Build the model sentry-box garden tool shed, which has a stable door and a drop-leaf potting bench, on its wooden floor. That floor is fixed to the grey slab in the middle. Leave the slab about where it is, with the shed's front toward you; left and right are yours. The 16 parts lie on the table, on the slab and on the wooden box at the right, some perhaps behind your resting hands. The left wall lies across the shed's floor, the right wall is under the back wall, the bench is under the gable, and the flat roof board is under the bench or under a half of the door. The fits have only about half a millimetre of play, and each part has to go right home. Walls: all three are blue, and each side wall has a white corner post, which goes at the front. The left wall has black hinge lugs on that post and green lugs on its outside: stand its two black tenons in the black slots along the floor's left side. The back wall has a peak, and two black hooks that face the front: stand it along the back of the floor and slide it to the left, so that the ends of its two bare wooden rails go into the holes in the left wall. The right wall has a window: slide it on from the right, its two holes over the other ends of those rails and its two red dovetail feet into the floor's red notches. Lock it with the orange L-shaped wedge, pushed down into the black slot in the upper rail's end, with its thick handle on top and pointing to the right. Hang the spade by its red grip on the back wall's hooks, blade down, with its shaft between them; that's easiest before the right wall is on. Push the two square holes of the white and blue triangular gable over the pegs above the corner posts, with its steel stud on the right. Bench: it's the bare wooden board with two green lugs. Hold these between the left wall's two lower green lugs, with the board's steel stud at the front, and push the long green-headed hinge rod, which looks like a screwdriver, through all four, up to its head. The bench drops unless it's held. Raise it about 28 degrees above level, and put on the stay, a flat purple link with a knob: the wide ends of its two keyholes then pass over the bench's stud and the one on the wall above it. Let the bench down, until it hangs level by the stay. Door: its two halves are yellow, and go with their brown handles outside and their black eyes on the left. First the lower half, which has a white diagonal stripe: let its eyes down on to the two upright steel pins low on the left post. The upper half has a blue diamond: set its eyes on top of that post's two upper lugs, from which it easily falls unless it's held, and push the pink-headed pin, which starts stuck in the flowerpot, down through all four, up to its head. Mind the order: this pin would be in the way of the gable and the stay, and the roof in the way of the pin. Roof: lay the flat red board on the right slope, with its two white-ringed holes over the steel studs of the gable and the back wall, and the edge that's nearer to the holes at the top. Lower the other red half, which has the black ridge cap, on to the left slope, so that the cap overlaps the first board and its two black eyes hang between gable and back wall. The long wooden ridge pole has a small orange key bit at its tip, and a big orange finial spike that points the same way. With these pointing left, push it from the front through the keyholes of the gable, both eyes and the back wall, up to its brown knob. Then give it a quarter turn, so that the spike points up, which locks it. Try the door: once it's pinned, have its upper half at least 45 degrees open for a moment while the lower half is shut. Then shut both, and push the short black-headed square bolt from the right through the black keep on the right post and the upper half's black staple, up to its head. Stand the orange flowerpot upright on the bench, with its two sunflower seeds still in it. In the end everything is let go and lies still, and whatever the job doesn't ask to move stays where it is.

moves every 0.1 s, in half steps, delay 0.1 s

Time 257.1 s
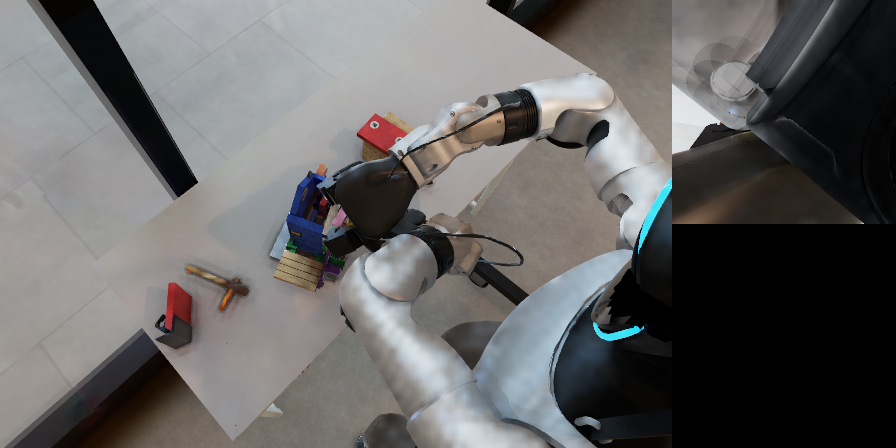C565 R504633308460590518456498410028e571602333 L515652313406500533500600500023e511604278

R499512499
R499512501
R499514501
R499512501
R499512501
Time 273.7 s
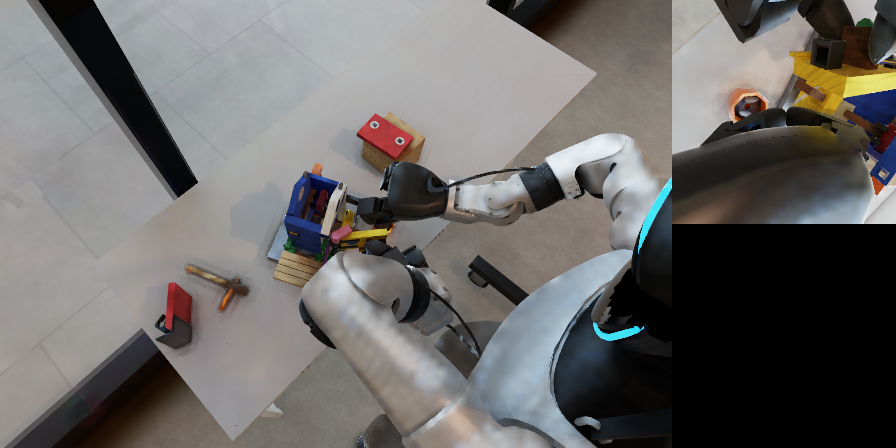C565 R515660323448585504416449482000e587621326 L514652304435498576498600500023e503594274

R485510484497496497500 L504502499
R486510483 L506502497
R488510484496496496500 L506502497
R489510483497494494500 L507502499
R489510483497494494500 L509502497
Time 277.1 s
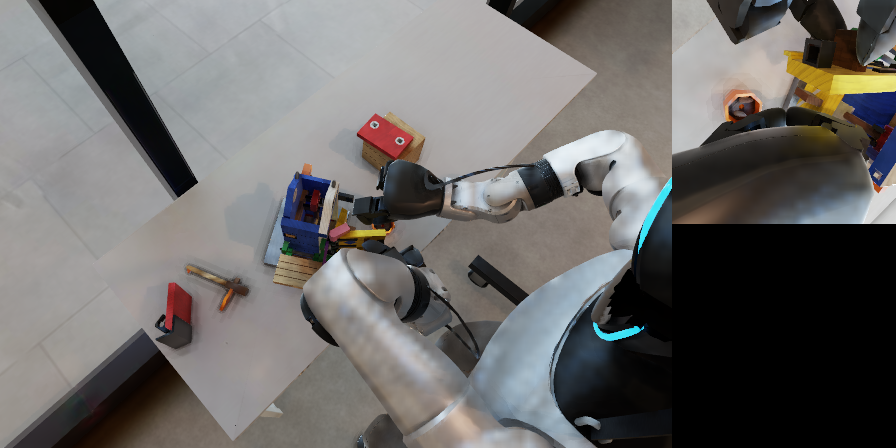C565 R514658322450587502415451481000e587621327 L514652304434498576497600500023e504594275

R499504496497498503500 L503502500
R499508493496494504500 L501502501
R500510494496496504500
R503514494493496501500 L503502500
R503516489491494503500 L503502500
R503518489490494501500 L503502500
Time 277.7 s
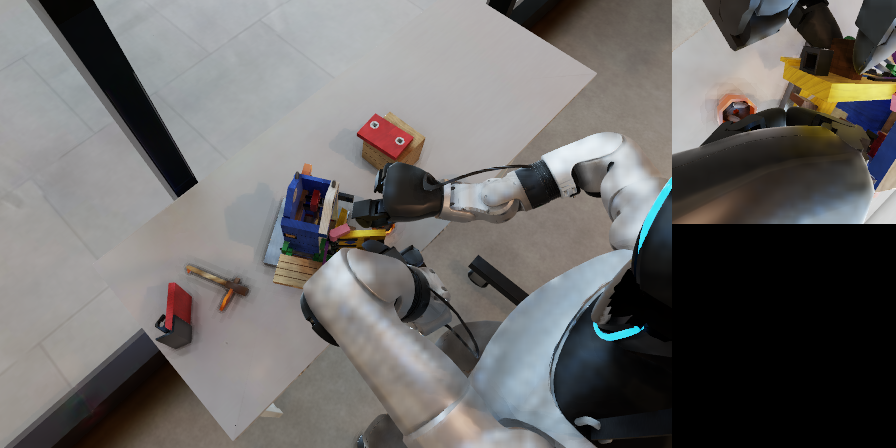C565 R514659320447585499418448478000e586621327 L514652304435498576497600500023e504593275

R504520487490494501500
R504518490492496500500
R506518489492496500500
R506518489490494501500
R504520487490492501500
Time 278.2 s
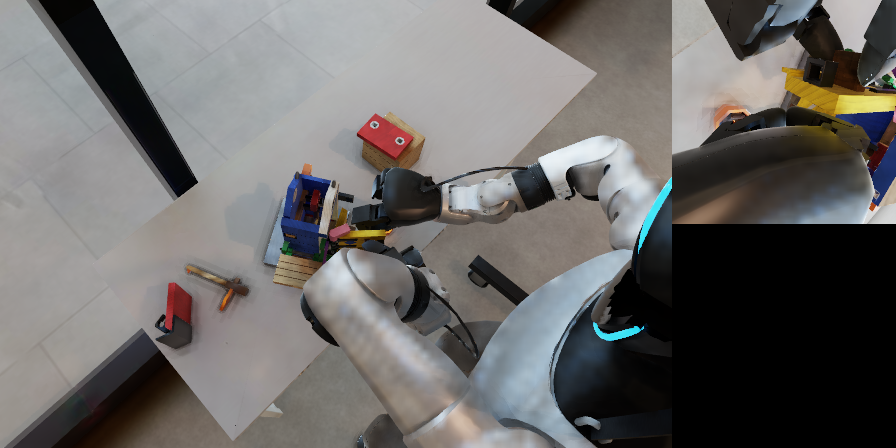C565 R513660318444583492420444477000e585623326 L514652304435498576497600499023e504593275

R504522487490492501500
R506518492493496501500
R504516490493496501500
R504518490492496500500
R503522489490494501500
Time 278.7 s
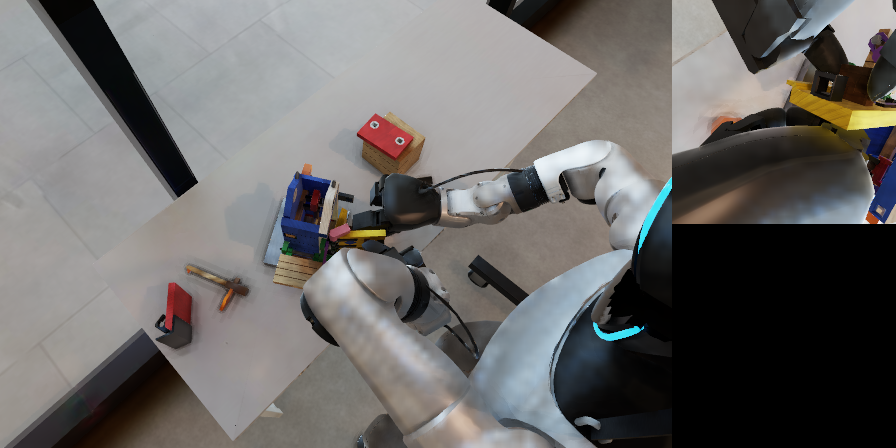C565 R513663316442580486424441475000e584624325 L514652304435498576497600499023e504593275

R503518492490494501500
R500516494492496500500
R497512497494498500500
R496508499
R500506500
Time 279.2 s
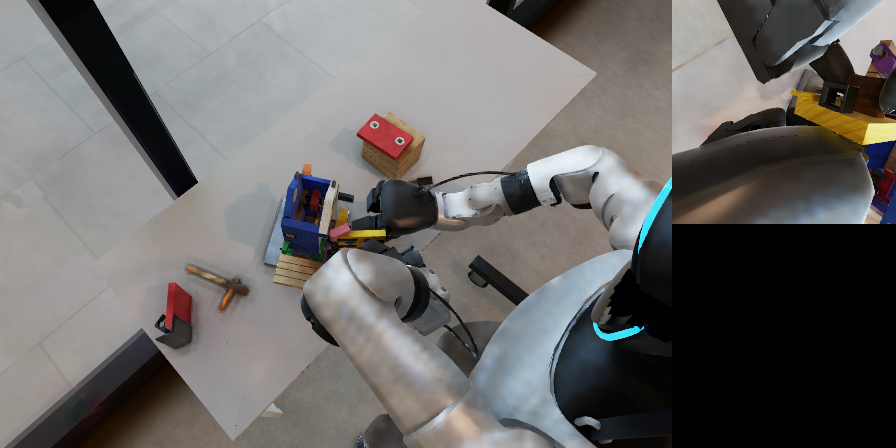C565 R512665315441579480426438475000e582625325 L514652304435499576497600499023e504593275

R501504499
R503504500
R503504500
R503504500
R503504500
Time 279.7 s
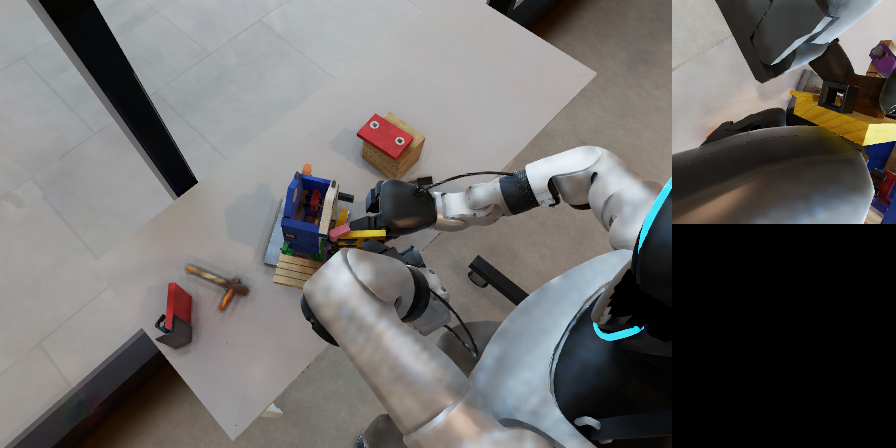C565 R512665315441578480426438475000e582626324 L514652304435499576497600499023e504593275

hold
hold
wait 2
R496500501
R490500501
R484500504
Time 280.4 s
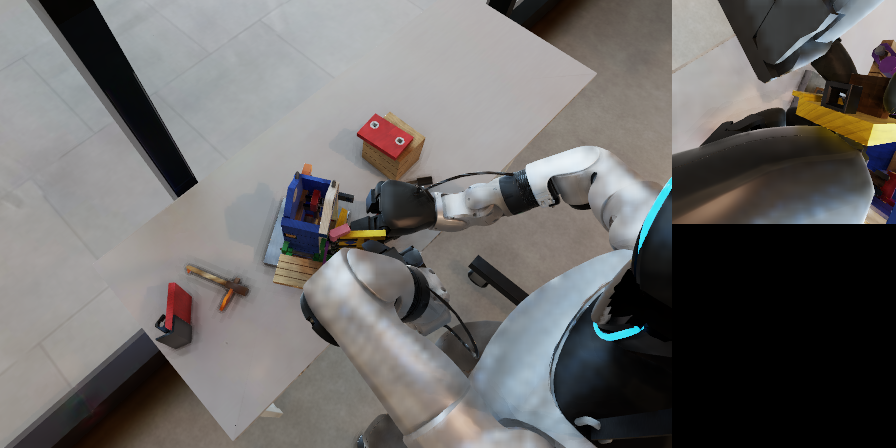C565 R512665315442579479425438476000e582626324 L514652304435499576497600499023e504593275

R484500504
R486500505
R493500504
R499500501
hold
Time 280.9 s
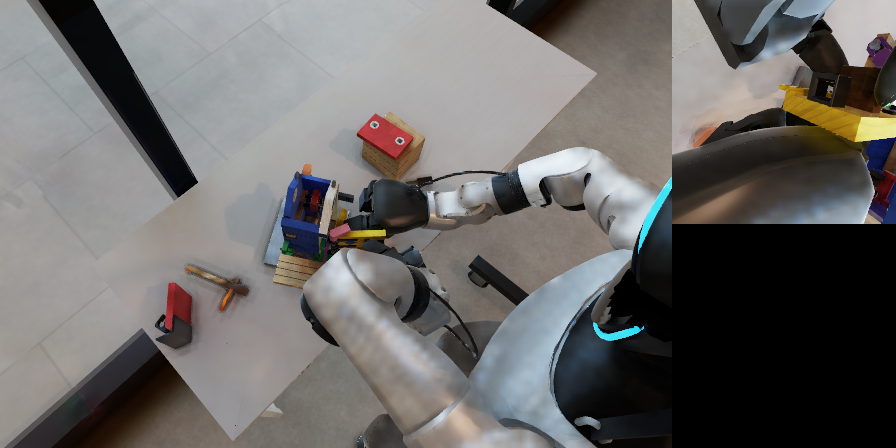C565 R509665315442579479425438475000e579626324 L514652304435499576497600499023e504593275

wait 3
R499500501 L499500501
R496500501 L497500503
R494500503
R493500504
R491498503
R491498503
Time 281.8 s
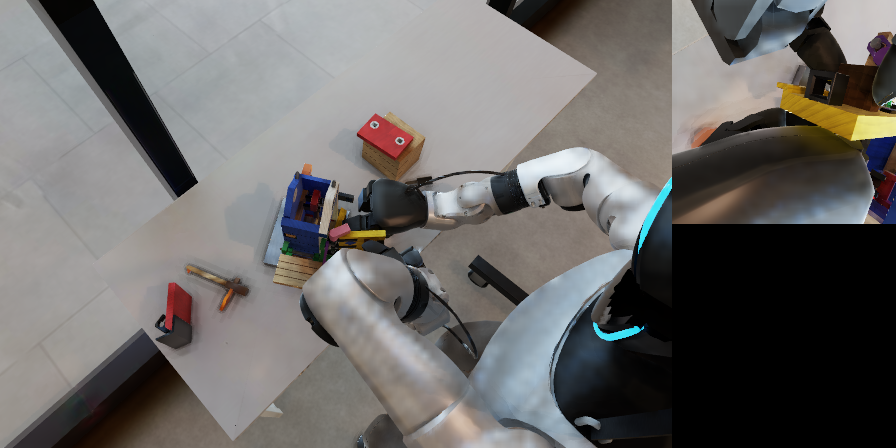C565 R509666315442579479425438475000e579626324 L514652304435500576498600499023e504593274

R491498503
R500500500 L500500500
R500500500
hold
hold
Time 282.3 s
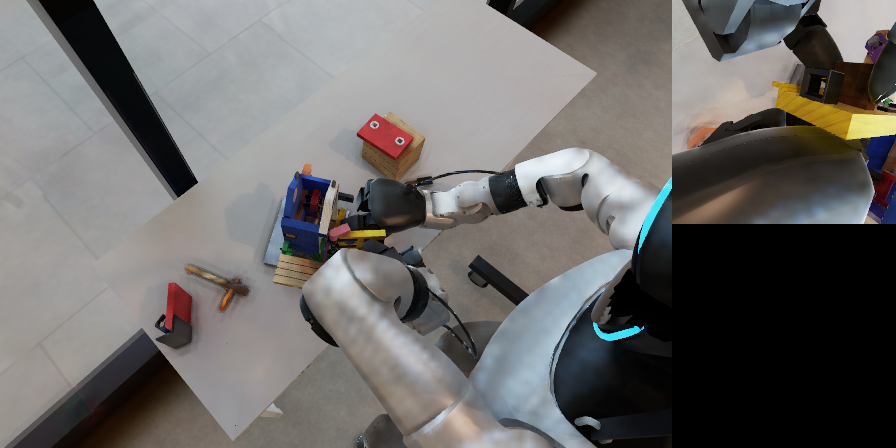C565 R508665316442579479425438475000e578626324 L514652304435500576498600499023e503593274

hold
R501500499
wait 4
R499500501
R496500501
R496500501
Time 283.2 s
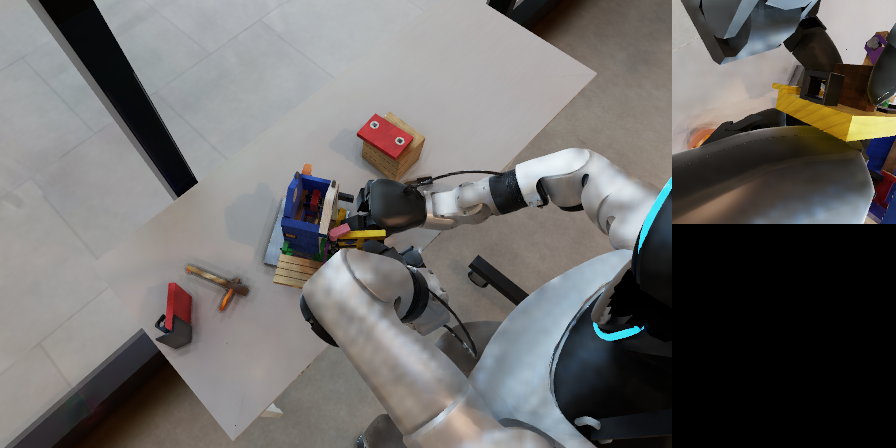C565 R508666315442579479425438476000e578626324 L514652304435499576498600499023e503593274

R494500503
R494498503
R493498504
R493496504
R493498504
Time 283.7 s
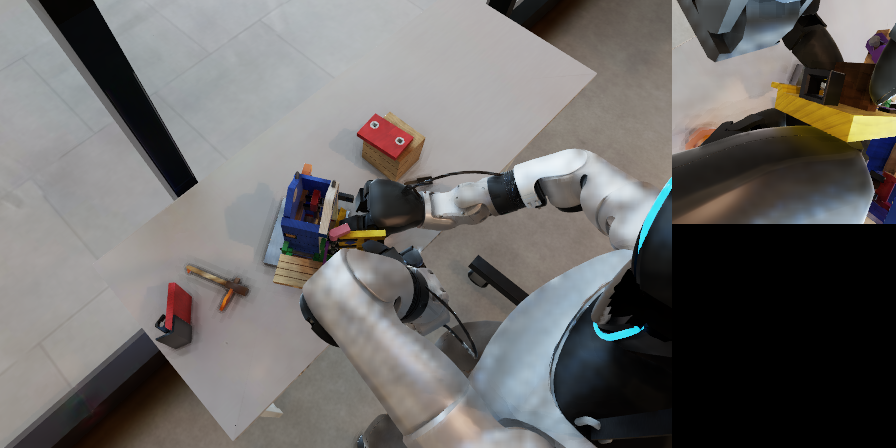C565 R508666315442579479425438476000e578627324 L514652304435499576498600499023e503593274

R493498504
R494498503
R494496503
R496496501
R496496501
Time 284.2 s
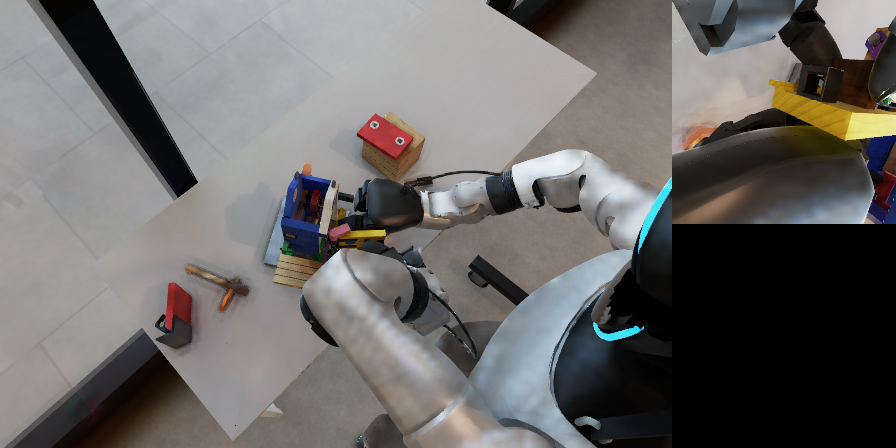C565 R507666316442579479425438475000e577627324 L514652304435499576498600499023e503593274

hold
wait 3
R504500499
R507500499
R511498497
R514500497
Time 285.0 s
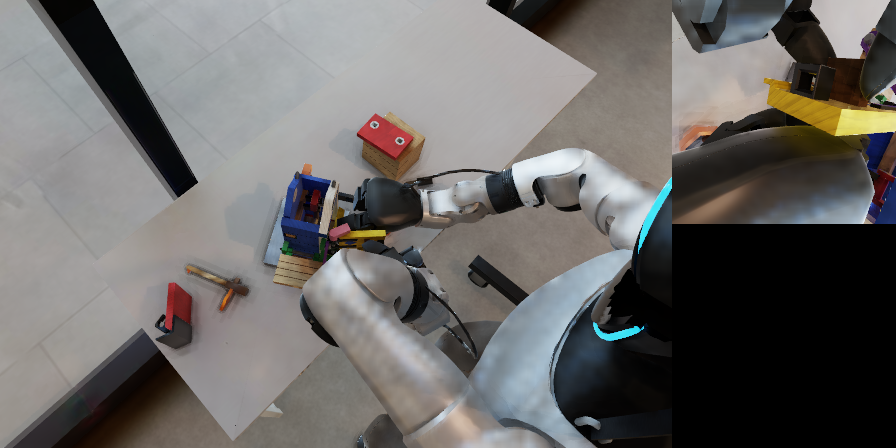C565 R507665316442578479426438475000e577626324 L514652304435499576498600499023e503593274

R518498499
R521496499
R524494502
R525494503
R529492513
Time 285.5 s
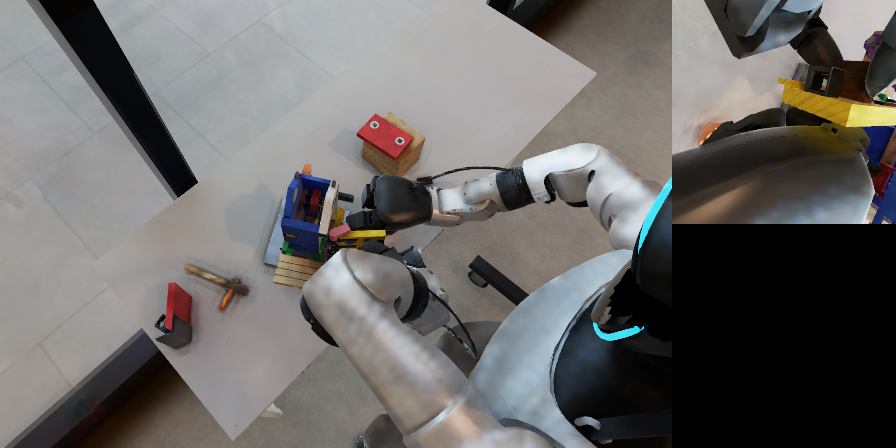C565 R511664316442579479425438476000e581625325 L514652304435499576498600499023e503593274

R532492522
R528490529
R524490530
R521488536
R519486540
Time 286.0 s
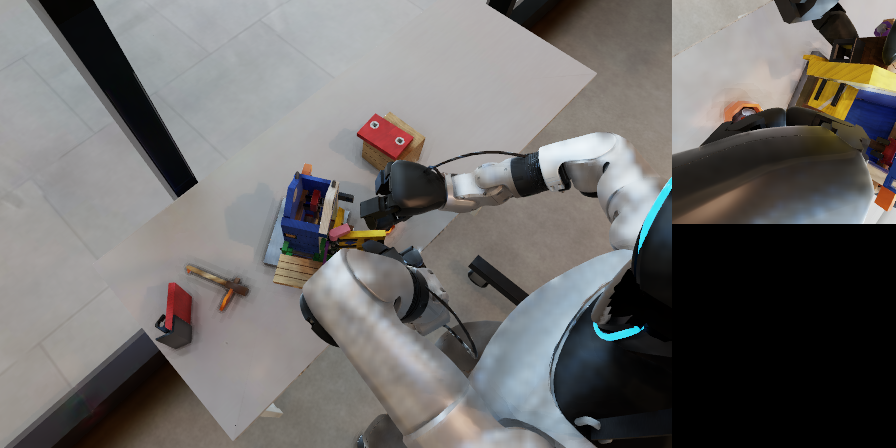C565 R516662322442579479425438475000e585621327 L514652304435499576498600499023e503593274

R518484538
R515484538
R512486533
R509488527
R508490526
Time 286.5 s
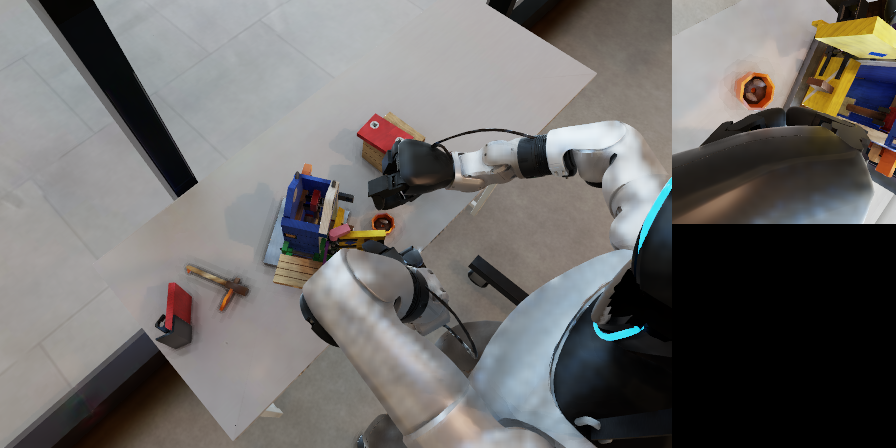C565 R519658329442579479425438475000e586618329 L514652304435499576498600499023e503593274

R508492523
R508492523
R508492523
R507492521
R507494519
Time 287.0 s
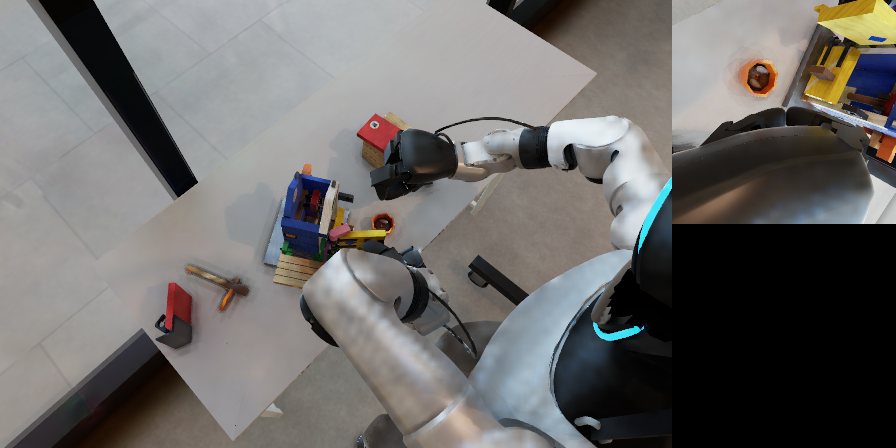C565 R520657333442579478425438475000e586617329 L514652304435499576498600499023e503593274

R505496514
R504498510
R503498509
R503498509
R504498507
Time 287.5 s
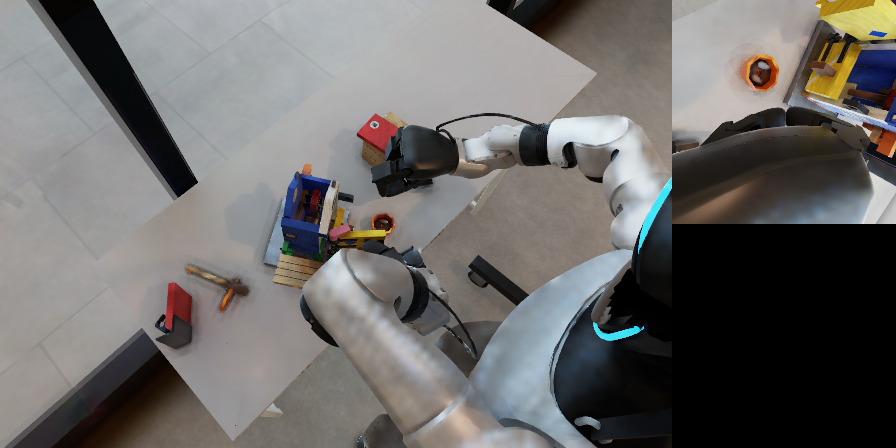C565 R520656334442579478425438475000e585616329 L514652304435499576498600499023e503593274

R503498506
hold
hold
hold
L496500501
L490502501499498499500
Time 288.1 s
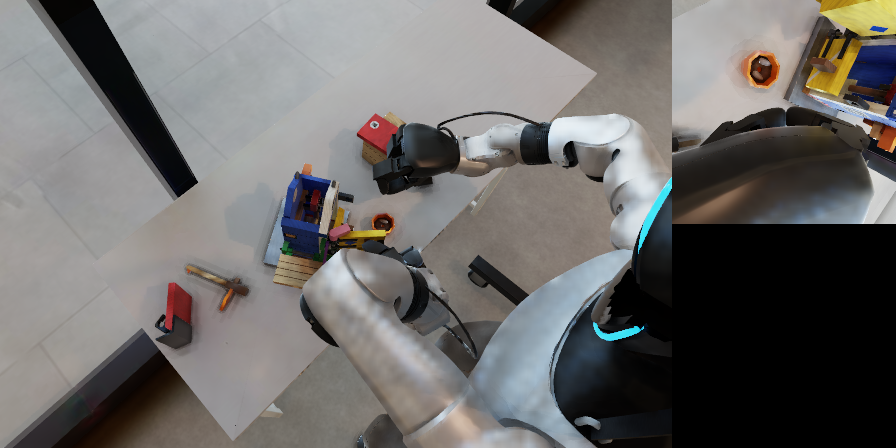C565 R521656335442579479425438475000e586616330 L514652304435499576498600499023e504594274

L491502506499496499500
L494500508500492500500
L496500513501488501500
L498500516500486500500
L497500517500484500500
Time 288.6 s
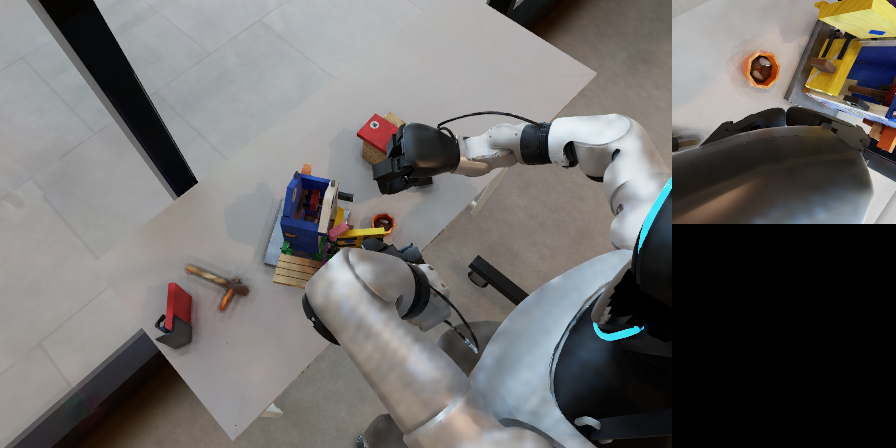C565 R521656335442579479425438475000e586616330 L514652306433500574498600499023e504594275

L495500515500484500500
L496500513500488500500
L494498508500490500500
L494498506
L494498503
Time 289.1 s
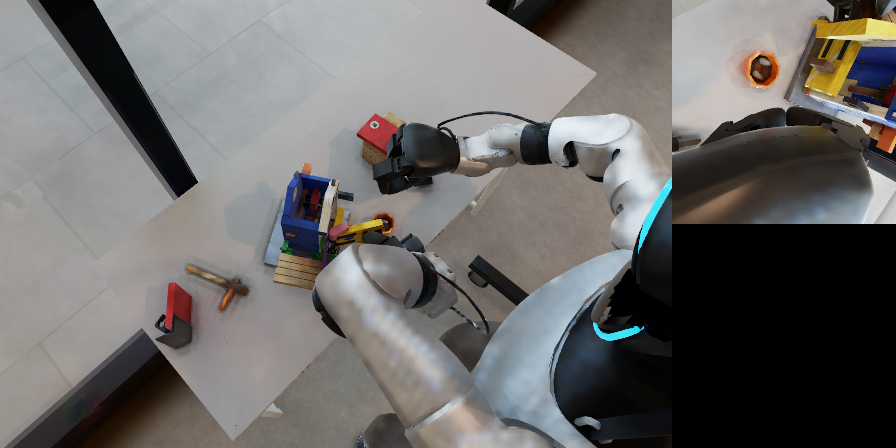C565 R521656335442579479425438475000e586616330 L514653308427500569498600498023e506595276

L494498503
L494500503
L494500503
L496498501
L497500500
L497500500
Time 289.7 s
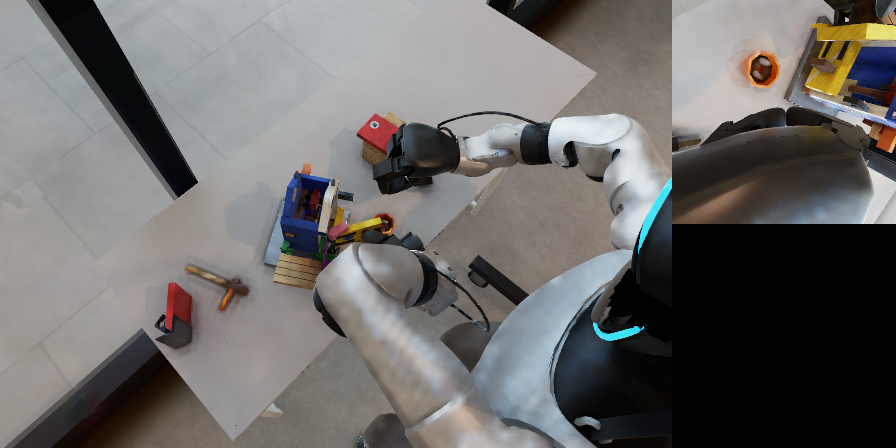C565 R521656335442579479425438475000e586615330 L514653309427500568498600498023e506595276

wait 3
R494482491510496499500 L499498499
R489466483520490500500 L500494497
R472430463548476504500 L500496497
R456402443569464505500 L499496499
R448392426589456506500 L499496501
R442396417597452509500 L500496500
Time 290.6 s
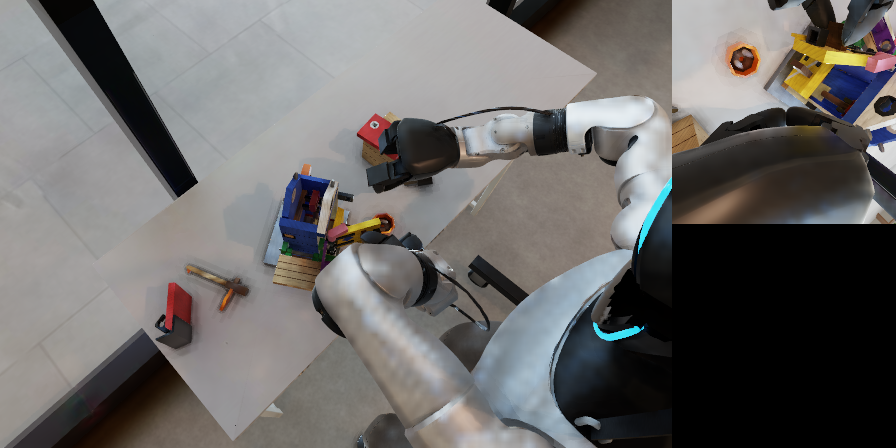C565 R518646330443582491429446454000e588609331 L514652308426500567499600498023e506595276

R442422417600450509500 L500496500
R443440421600452509500 L500496500
R456476440583462506500 L500496503
R464498457565472504500 L500496503
R475518477538484502500
